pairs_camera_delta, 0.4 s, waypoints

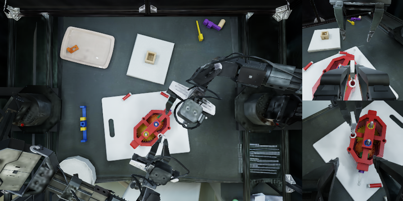R 85 56 533, -39 66 64, -85 -53 3, 59. L 38 137 535, 33 -77 55, 92 40 0, 8. Camera 701, 1 -3 -100

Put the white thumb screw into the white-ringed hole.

R: rotation rx=+0.1 ry=+0.1 rz=+0.1 grip=+1 | L: position x=-1 y=+3 z=+13 grip=-8
